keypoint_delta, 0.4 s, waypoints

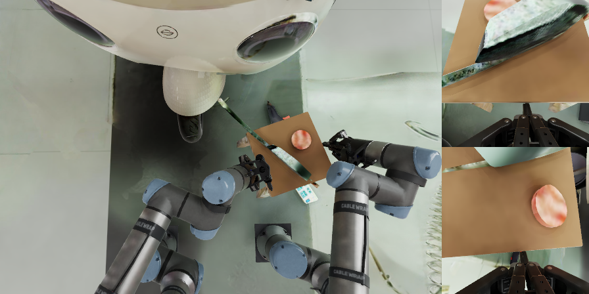R 402 840 113, -42 86 27, -32 -42 85, 1. L 143 844 19, 46 87 16, 35 -1 -94, 0. Camera 1206, 2 99 12, 100 -2 0

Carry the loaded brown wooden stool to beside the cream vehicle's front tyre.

R461501491497497503499501496 L466498492500499505503498496
